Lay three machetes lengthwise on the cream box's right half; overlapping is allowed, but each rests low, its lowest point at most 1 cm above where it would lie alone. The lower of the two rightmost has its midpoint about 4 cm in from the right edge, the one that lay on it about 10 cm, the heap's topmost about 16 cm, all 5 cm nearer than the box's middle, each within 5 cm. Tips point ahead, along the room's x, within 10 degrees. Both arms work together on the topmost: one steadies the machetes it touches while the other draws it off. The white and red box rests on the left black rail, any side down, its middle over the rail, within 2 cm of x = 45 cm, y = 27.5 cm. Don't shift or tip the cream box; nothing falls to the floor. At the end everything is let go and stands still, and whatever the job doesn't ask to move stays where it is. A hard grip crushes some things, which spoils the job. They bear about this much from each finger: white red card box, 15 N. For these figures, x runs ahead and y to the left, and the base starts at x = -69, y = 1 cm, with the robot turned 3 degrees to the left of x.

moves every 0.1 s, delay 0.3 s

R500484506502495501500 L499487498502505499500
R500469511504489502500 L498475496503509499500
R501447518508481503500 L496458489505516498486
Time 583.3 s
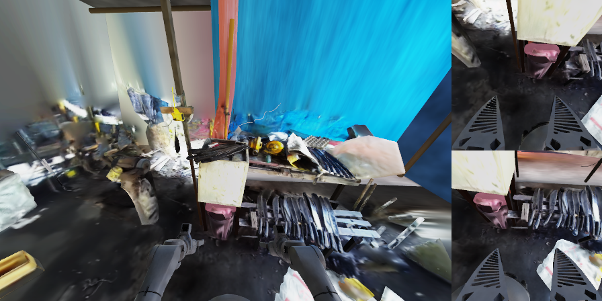C530 R564714349503587549600497500119e554608231 L448713351500587549600499501119e434607230 E500530

R501433522510476504500 L495446486506522497486
R505425525510474503500 L490440484507524498484
R507423527511474503500 L491439483507525498492
R500422530510477502500 L494438484507525497486
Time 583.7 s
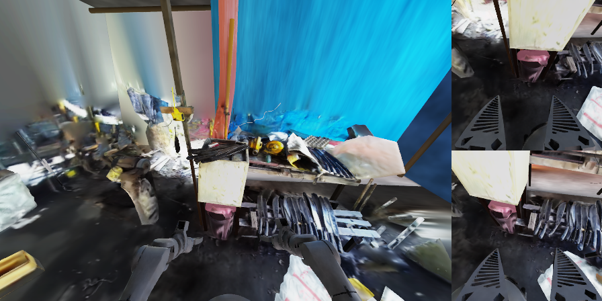C530 R562695356485581556597502523119e567607230 L448696350515582555598496480103e422602224 E500530

R494423532509479501500 L495439484507525498491
R481425535507484501500 L496439484508525498485
R476427538505488500500 L497439483508526497491
R461433536501493499492 L498440483507526497486
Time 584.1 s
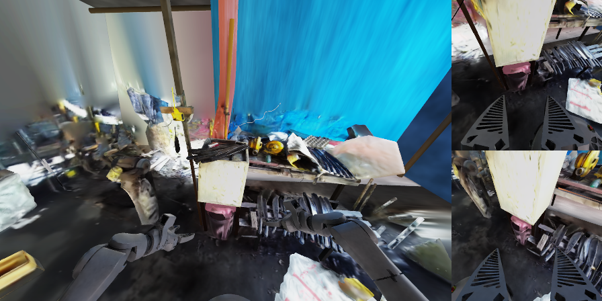C530 R560666366462573557584502554119e588603237 L444670345537575555586495449084e401588217 E500530

R456436538500497498492 L497441484507525497491
R449438539499501498491 L497440485507525497486
R449439539498504497495 L496439486507525497491
R466458527499503498500 L497463493505515498500e482471512
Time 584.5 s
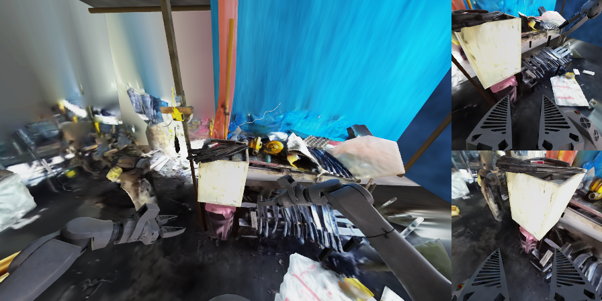C530 R547642378457573553578500563110e594598256 L443644339558567546563499422063e388573216 E500530

R468457529497505495495e522443570 L496463496506514498491e483469514
R457447535495507494495e503433586 L495454488506519498491
R452438539495507494493e488429591 L495451490506519498490
R451432542495508493500e472428590 L495456495506516498495e485457525
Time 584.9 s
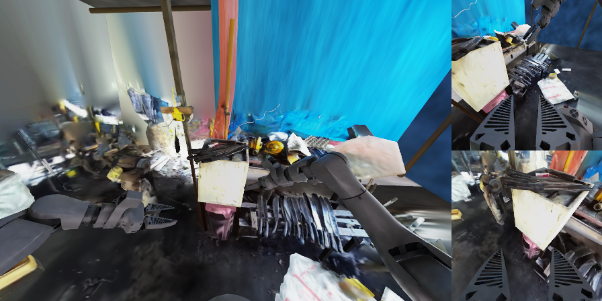C530 R531629387458574553579501562102e593591278 L442625335572561535541504409049e381562221 E500530

R459434539497507493500e471433577 L496467496505512499494e486452521
R467439536498506494500e473440561 L497482494502509501500
R482454527501504496500e482459538 L499493495500505501500
R495471518503502499500 L500498498e499490505
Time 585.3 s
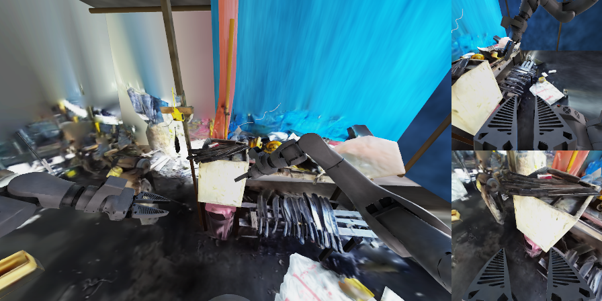C530 R516619394463579549581502558095e590578296 L440607332580556522519512403037e376551227 E500530

R499494504
R499498501
hold
hold
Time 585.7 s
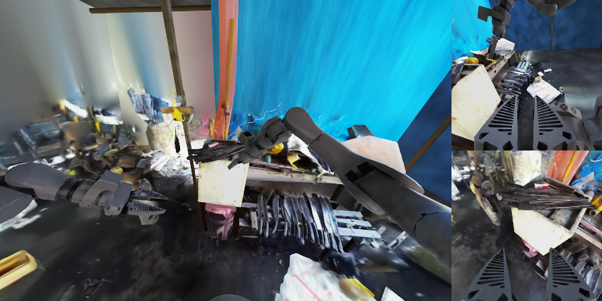C530 R512608401468580551584499555095e585566308 L440605331580556519515512402036e375544231 E500530

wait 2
B505499502
B510498504
B515497505
B519497505
B521496505
B522495505
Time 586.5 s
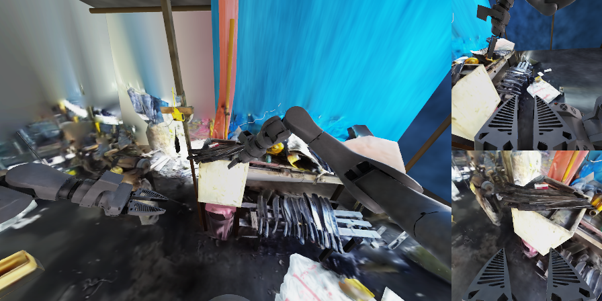C530 R511608402467580551583499555095e585566309 L440605331580556519515512402036e375543231 E500530

B522495505
B522495506
B522495506
B522495506
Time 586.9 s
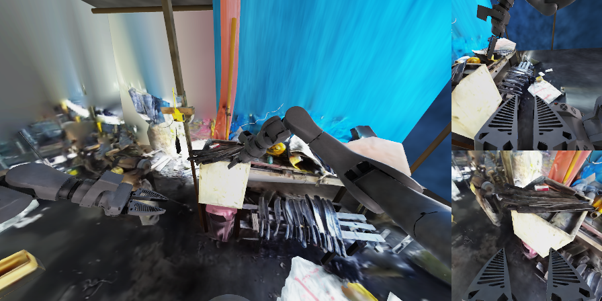C530 R517609403467580551583499555095e591568310 L446606332580556519515512402036e381545232 E500530

B522495506
B522495505
B522495505
B522495505
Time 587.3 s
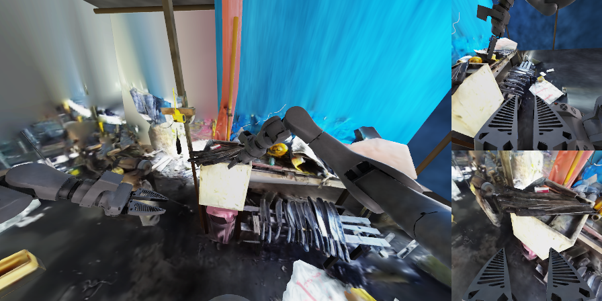C529 R515607401468580551584499554095e587566308 L443605332581556518514512402036e377543232 E500530

B523495506
B523495506
B523495506
B522495506
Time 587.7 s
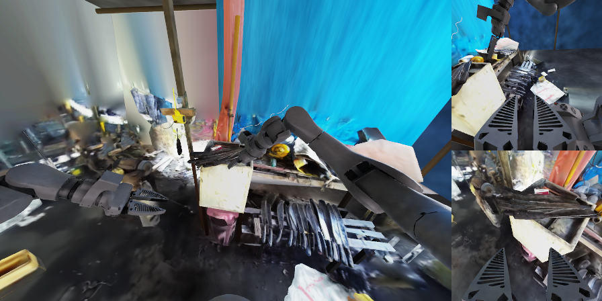C530 R514611403467580551583499555095e588569310 L443608333580556519515512402036e378547232 E500530

B522495505
B522495505
B522495505
B522495506
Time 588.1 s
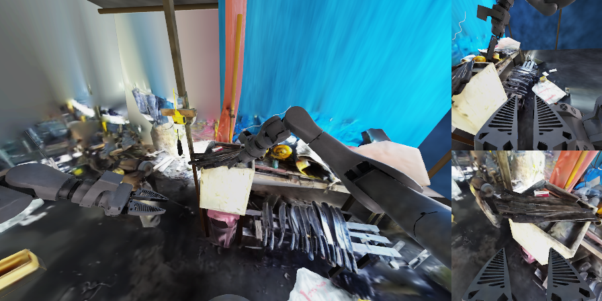C530 R513611406467580550583499556095e587569313 L442608335580556519515512402036e377546235 E500530

B522495506
B522495506
B522494506
B522494505
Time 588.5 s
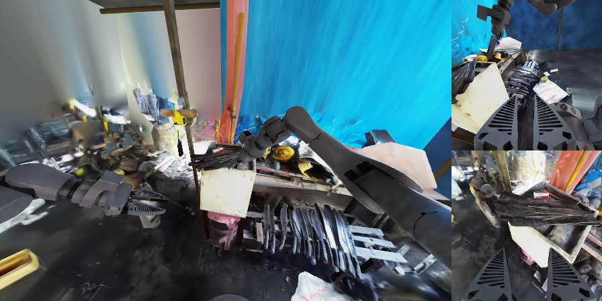C530 R516609408467580550583499556095e590567315 L445606338580556519515512402036e381544237 E500530

B522494505
B522495505
B522495506
B523495506
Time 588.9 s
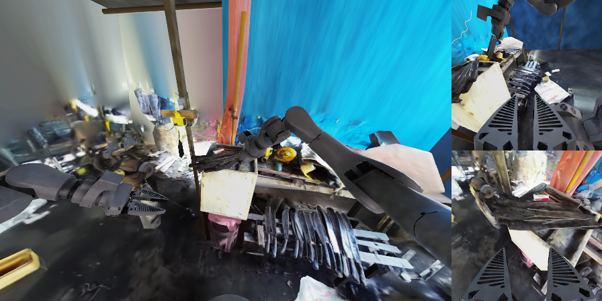C530 R512609402468580551584499554095e584567308 L440606333581556518514512402036e374545233 E500530

B523495506
B523495506
B522495505
B522495505
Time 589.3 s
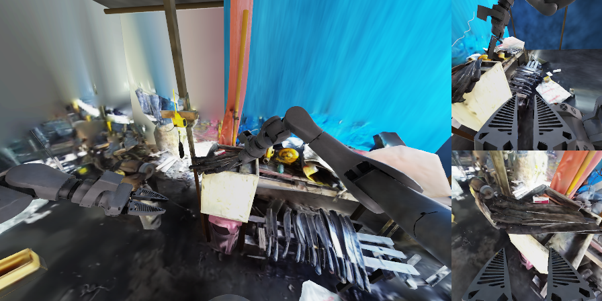C529 R516608402467580550583499556095e591566310 L446605331580556520516512402036e382544231 E500530

B522495505
B522495506
B522495506
B522494506
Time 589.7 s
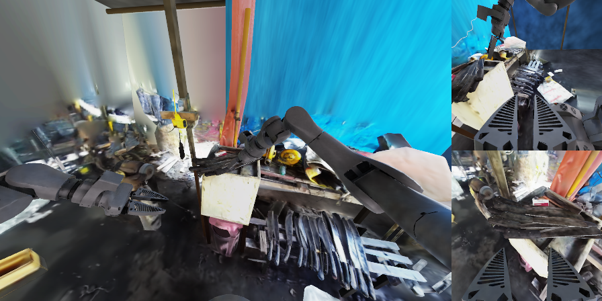C530 R516610401468580551583499555095e590569308 L445607331580556519515512402036e380546231 E500530

B522494506
B522494505
B522495505
B522495505
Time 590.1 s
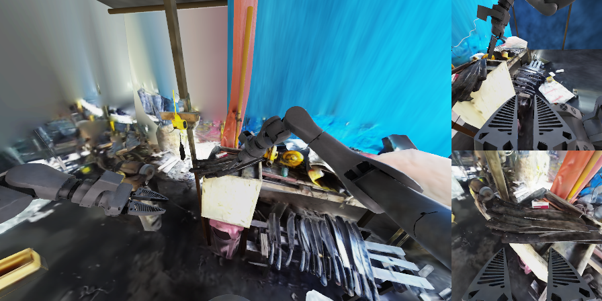C530 R515611403468580551584499554095e587569309 L443608334581556518513512402036e376546235 E500530

B522495506
B522495506
B522495506
B522495506
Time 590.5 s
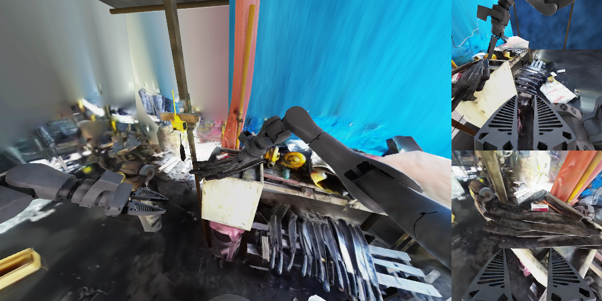C530 R514609402467580550583499556095e588568309 L443607331580556519516512402036e378545231 E500530

B522495505
B522494505
B522494506
B522494506
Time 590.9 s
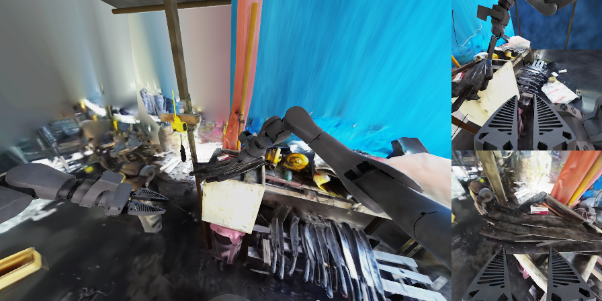C530 R513610401468580551583499555095e586568308 L442607331581556519515512402036e376545231 E500530

B522495506
B522495506
B522495505
B522495505
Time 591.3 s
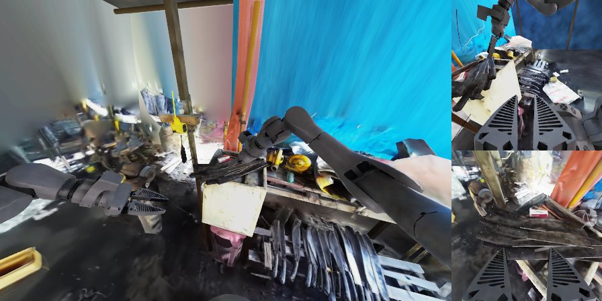C531 R515613400468580551584499555095e588571307 L443610330581556519514512402036e377548231 E500530

B522495505
B522495506
B522495506
B522494506
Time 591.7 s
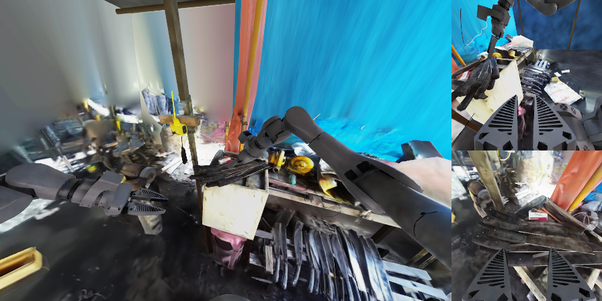C530 R514610402468580551584499555095e587568309 L442607332581556519515512402036e377545232 E500530

B522494506
B522494505
B522494505
B522495505
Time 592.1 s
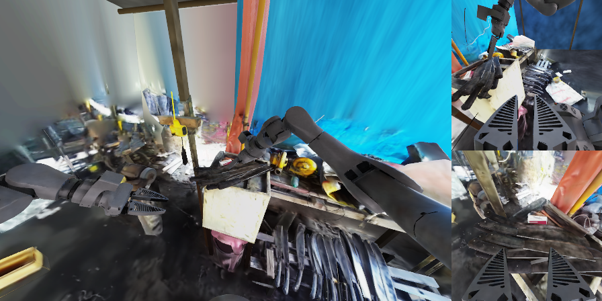C530 R514608399467580550583499555095e587567306 L443606329580556519515512402036e378544229 E500530

B522495506
B522495506
B522495506
B523495506
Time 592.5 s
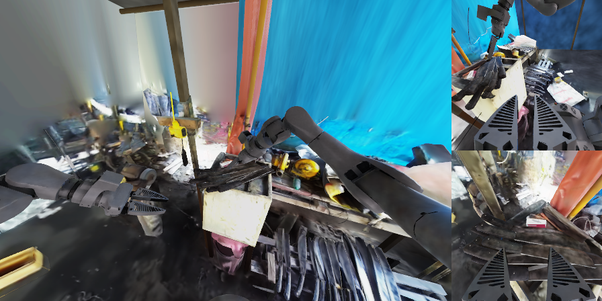C530 R518614400467580550583499556095e593572308 L448611329580556520516512402036e384549228 E500530

B523495505
B523495505
B522495505
B522495506
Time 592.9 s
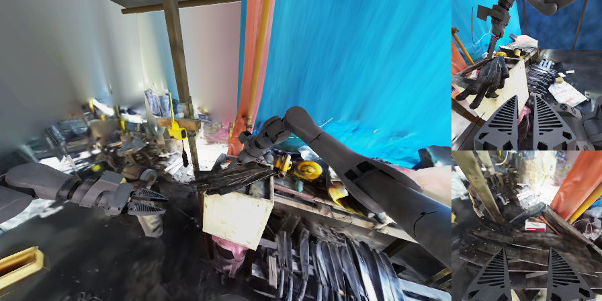C530 R514609403467580551583499555095e588567310 L443606333580556519515512402036e378545233 E500530

B522495506
B522496506
B522496506
B522496505
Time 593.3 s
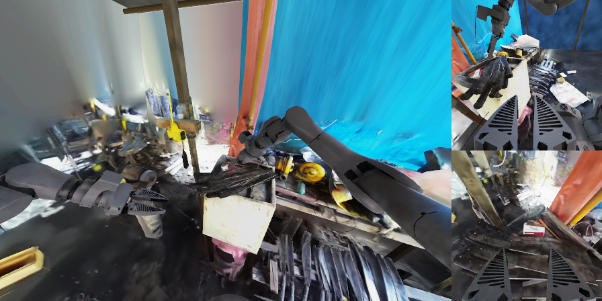C531 R514612402467580551583499555095e587571309 L443609331580556519515512402036e377548231 E500530

B522496505
B522496505
B522496506
B522496506
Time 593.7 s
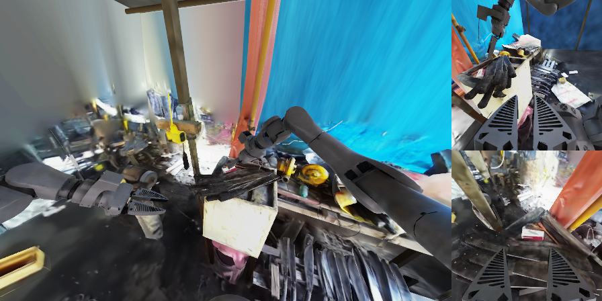C530 R515606406468580551584499554095e588564312 L443603336581556518514512402036e377541237 E500530

B522497506
B523497505
B523497505
B523497505
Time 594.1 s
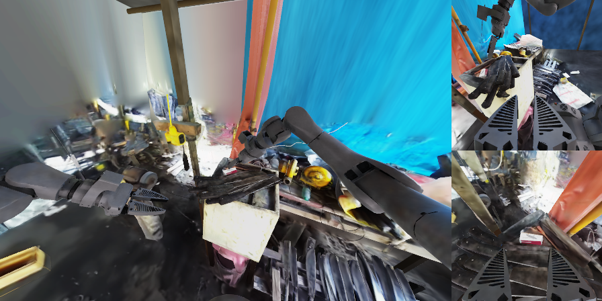C530 R515610400467580550583499555095e589569307 L444608329580556519515512402036e379546229 E500530

B523497506
B523498506
B518499504
B513500502
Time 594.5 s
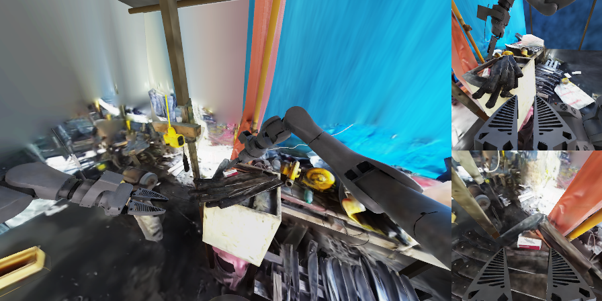C530 R514606405467580551583499555095e588564312 L443603335580556519515512402036e378541234 E500530

B508500501
hold
hold
hold
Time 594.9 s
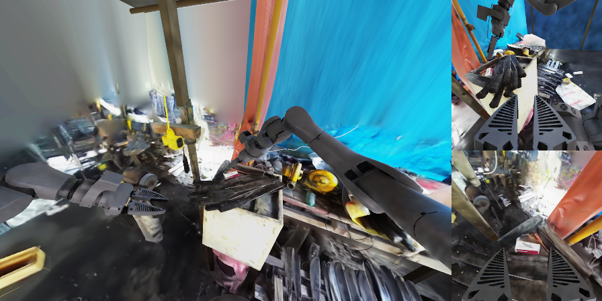C531 R518610399468580551583499555095e591569306 L447608329580556519515512402036e381546228 E500530

hold
R498508502499503499500
R497517505497505498500
R492529509494509498500
R490536513492512497500e479491511
R489532512494509498500e485489510
